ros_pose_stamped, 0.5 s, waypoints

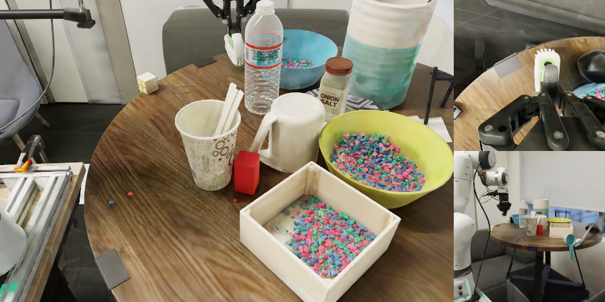R 499 343 81, 2 0 -100, 100 9 2, 16. Camera 464 -421 407, 1 75 -66, 100 -4 -3
pose: {position: {x: 0.4989, y: 0.3425, z: 0.0809}, orientation: {x: 0.674, y: 0.738, z: 0.010, w: 0.007}}
gripper: {position: 0.0158}

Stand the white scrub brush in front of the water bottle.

pose: {position: {x: 0.4886, y: 0.3391, z: 0.0923}, orientation: {x: 0.674, y: 0.738, z: -0.002, w: -0.001}}
gripper: {position: 0.0001}
